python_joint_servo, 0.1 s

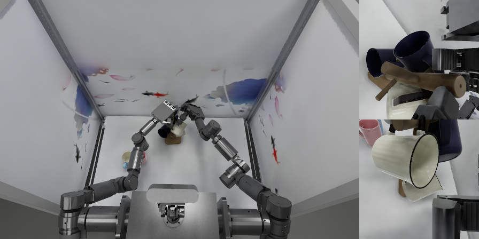R joints -46 112 -126 49 141 38 80, 658 -35 246, -16 63 -76, -84 32 44, 124, tips -63 -24 153, -103 -169 146, -78 -190 142, -6 -90 64. L joints -118 -114 -103 58 -78 -39 -68, 638 36 287, 6 -23 -97, 96 -24 11, 0, tips -60 103 102, -60 125 120, -23 106 100, -11 105 32. Camera -106 -17 1418, 54 0 -84, 2 -100 1
right.servo_j([-0.808, 1.957, -2.195, 0.862, 2.462, 0.661, 1.400])
right.gripper.move(0.124)
right.move_thumb(-0.063, -0.024, 0.153)
right.move_index(-0.103, -0.169, 0.146)
right.move_middle(-0.078, -0.190, 0.142)
right.move_ring(-0.006, -0.090, 0.064)
left.servo_j([-2.064, -1.988, -1.805, 1.005, -1.355, -0.680, -1.178])
left.gripper.move(0.000)
left.move_thumb(-0.060, 0.103, 0.102)
left.move_index(-0.060, 0.125, 0.120)
left.move_middle(-0.023, 0.106, 0.100)
left.move_ring(-0.011, 0.105, 0.032)

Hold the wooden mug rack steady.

right.servo_j([-0.794, 1.951, -2.196, 0.838, 2.483, 0.635, 1.386])
right.move_index(-0.103, -0.170, 0.146)
right.move_middle(-0.079, -0.190, 0.142)
left.servo_j([-2.058, -1.983, -1.804, 1.017, -1.352, -0.691, -1.192])
left.move_thumb(-0.060, 0.104, 0.102)
left.move_middle(-0.024, 0.107, 0.101)
